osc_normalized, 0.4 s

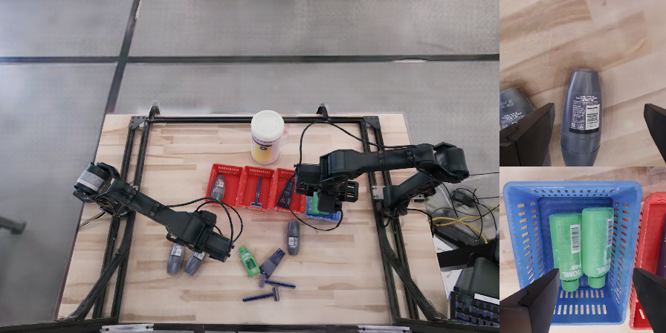R 22 -219 106, 1 0 -100, 17 99 0, 53. L -137 163 78, 1 2 -100, -36 -93 -2, 63. Camera -302 3 1050, 41 1 -91, 0 -100 -1

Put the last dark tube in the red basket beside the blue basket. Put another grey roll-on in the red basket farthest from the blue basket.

[0.000, 0.000, 0.000, 0.000, 0.000, 0.000, -0.33, -0.126, 0.091, -0.022, -0.008, 0.003, -0.049, -0.58]
